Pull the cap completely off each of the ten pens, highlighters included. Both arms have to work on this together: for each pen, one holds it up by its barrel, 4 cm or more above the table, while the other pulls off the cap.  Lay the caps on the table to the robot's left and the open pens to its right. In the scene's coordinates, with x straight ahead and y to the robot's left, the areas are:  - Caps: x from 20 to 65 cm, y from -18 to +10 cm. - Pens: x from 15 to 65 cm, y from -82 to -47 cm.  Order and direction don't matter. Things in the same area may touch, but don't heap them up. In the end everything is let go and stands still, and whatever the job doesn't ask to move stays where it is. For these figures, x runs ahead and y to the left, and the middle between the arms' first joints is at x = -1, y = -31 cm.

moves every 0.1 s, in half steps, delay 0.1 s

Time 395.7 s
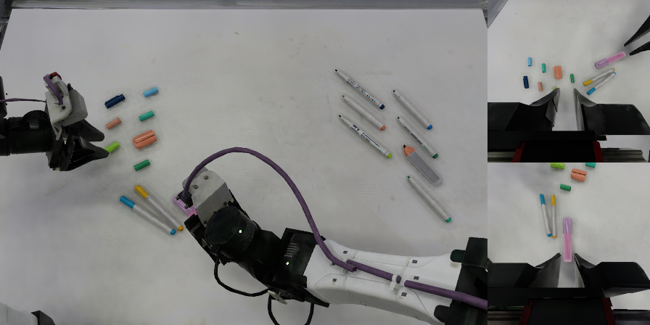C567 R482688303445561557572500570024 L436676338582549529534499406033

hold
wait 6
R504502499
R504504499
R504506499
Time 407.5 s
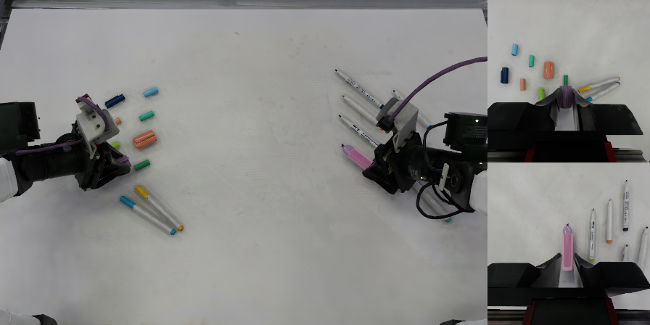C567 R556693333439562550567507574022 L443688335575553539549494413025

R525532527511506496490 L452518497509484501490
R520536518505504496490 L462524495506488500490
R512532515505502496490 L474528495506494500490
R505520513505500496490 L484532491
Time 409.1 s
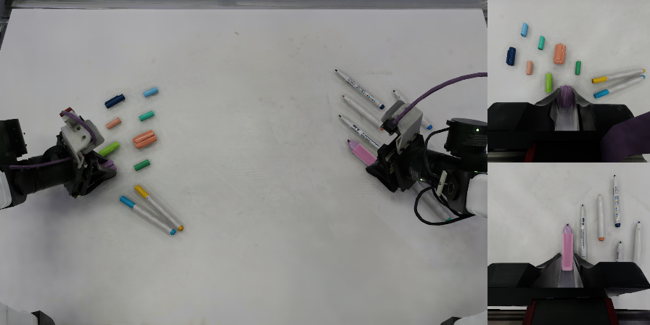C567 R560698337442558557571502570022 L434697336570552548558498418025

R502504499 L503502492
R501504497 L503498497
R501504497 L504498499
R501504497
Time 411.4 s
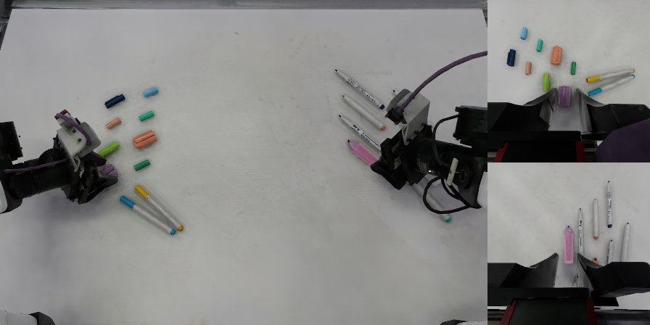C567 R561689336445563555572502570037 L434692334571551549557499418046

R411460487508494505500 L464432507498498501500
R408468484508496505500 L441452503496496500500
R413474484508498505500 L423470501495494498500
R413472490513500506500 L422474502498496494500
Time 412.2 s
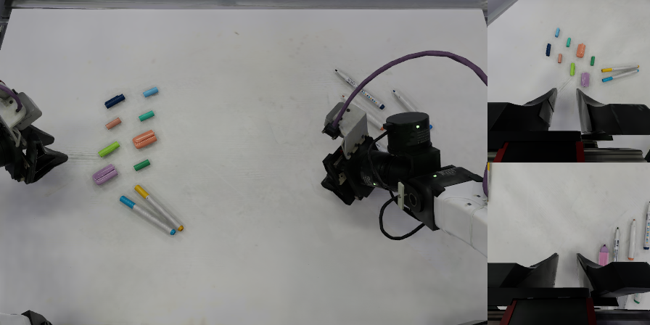C567 R535688326442567547565504576037 L413679339565552555565500424046

R410466500517502511500 L485488493501508491500
R408468501517502511500 L500490494501508491500
R408470501515502511500 L509492495501508491500
R405472502515502511500 L508492499502506493500
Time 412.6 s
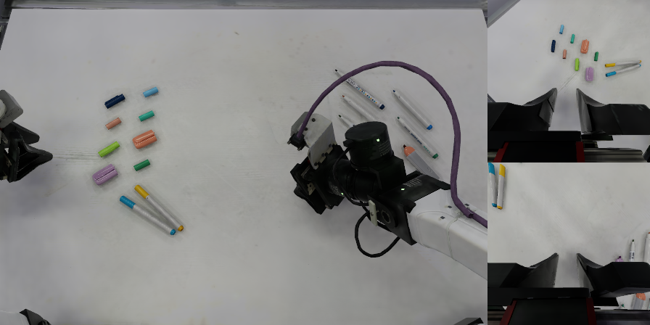C567 R524687323442567546563502577037 L408678339566552555564500423046

R401468505516502513500 L505490502502504493500
R397458511516502515500 L504490505502504493500
R391450516518502519500 L504492505502504495500
R389448517518502519500 L503496501
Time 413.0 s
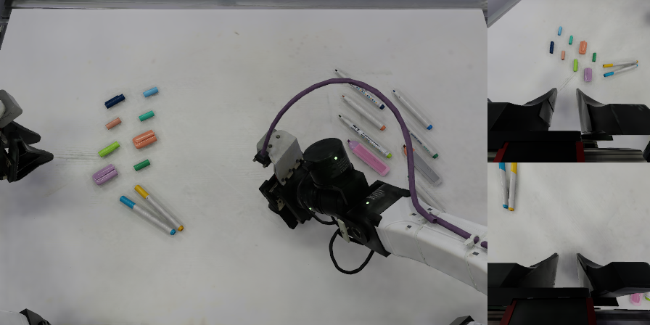C567 R511691317442569543561501579037 L409677339568551553562499422046

R389450512516502520500
R388452509516500520500
R387452507514500520500
R387452507514500520500
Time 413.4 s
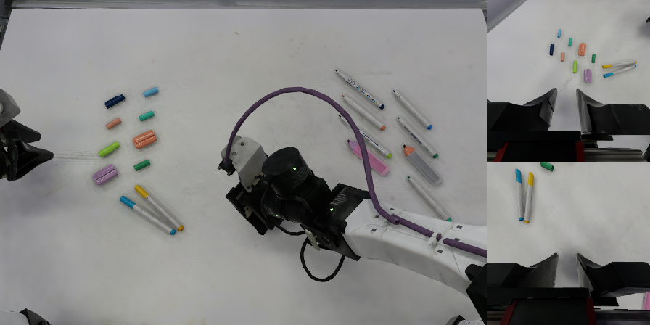C567 R498691314442569543559500581037 L409677339569549553562499421046

R384450506514500520500
R386452503512502521500
R384454499512500521500
R387456496510500520500
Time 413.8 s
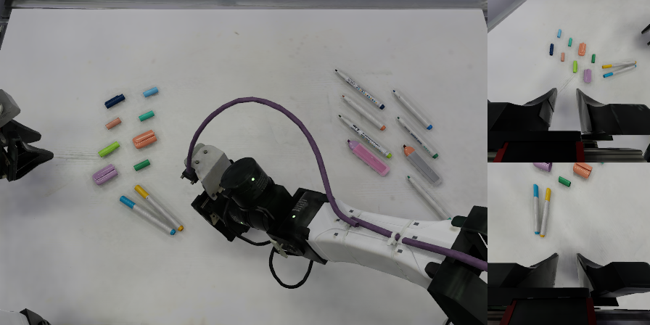C567 R484691312440568542557499582037 L409676339569549553562499421046

R387458496509500518500
R393460496509502518500
R418462499506502517500
R431466499506502517500
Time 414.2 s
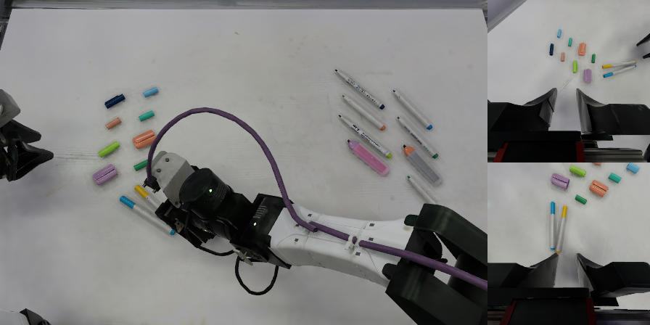C567 R470690309438567542555498583037 L409676339569549553562499421046

R440468499506502515500
R436466501506502517500
R437466498505502518500
R444464500505502518500
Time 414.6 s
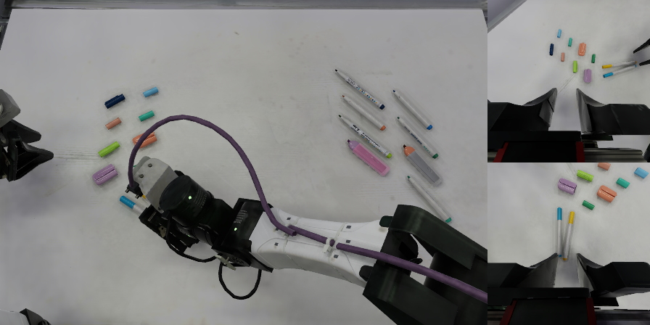C567 R464692308439567542555498583037 L409677339569549553562499421046

R455462504505502518500
R457460506506502517500
R456462504506500517500
R451462501506500517500
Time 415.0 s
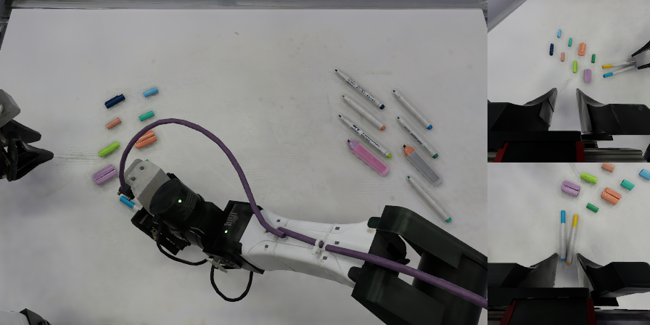C567 R462692307439567542555498583037 L409677339569549553562499421046

R449464500505500518500
R453462501505500518500
R458460503505500518500
R465460505505502518500
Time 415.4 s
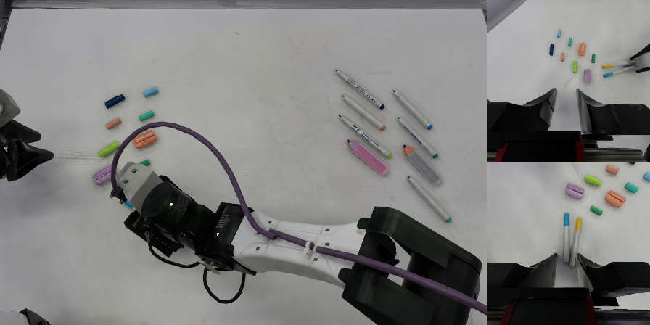C567 R459693307439567542555498584037 L409677339569549553562499421046

R468460506505502518500
R468460506505502518500
R467460504505500518500
R470462505506500515500
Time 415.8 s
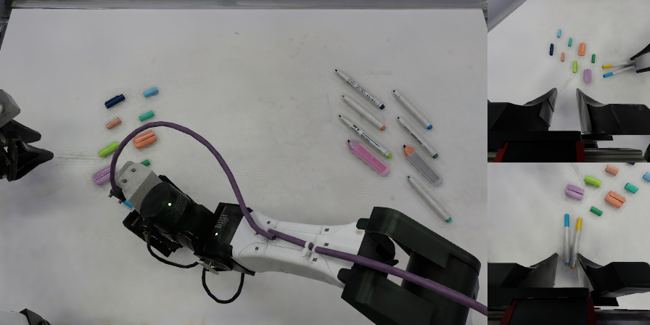C567 R459692307439567542556498583037 L409677339569549553562499421046

R474468506506500515500
R483476506504500511500
R491484504503500507500
R496490501
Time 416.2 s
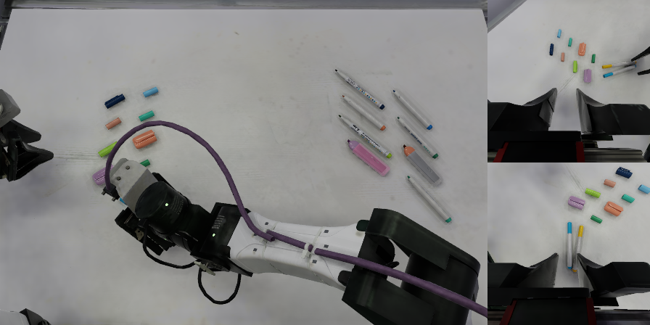C567 R455689307435562544556500583037 L409677339569549553562499421046

R500494500
R502494499
R502496499
R502496499
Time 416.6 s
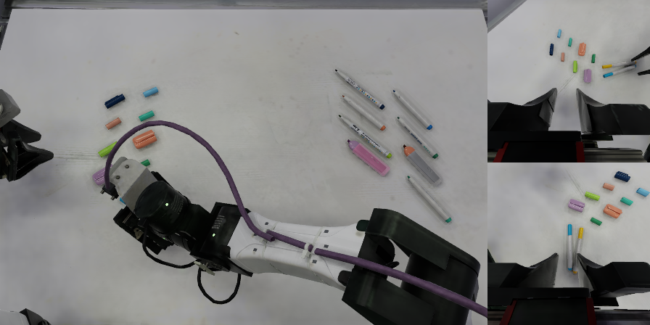C567 R455688307434561544556500583037 L409677339569549553562499421046

R502496499
R502496499
R502496499
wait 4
R514500492500500500485
R525502488500500500485
R550508474499498498488
R569520463
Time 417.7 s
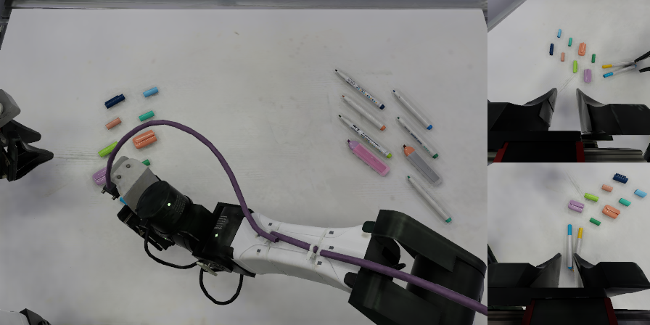C567 R456687307434561544556500583023 L409677339569549553562499421046

R577528460
R572528460
R549536471
R531546480
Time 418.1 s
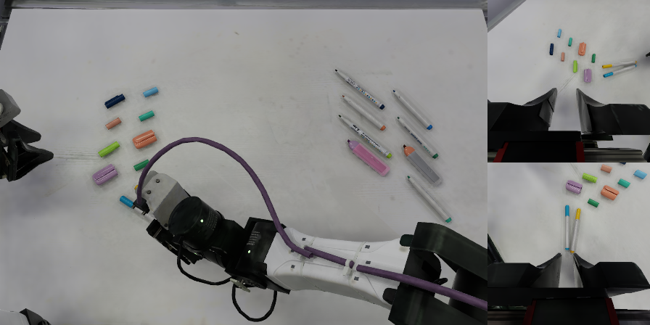C567 R468689301435563543555500583022 L409677339569549553562499421046

R513556489
R506566493
R502564495
R504566494
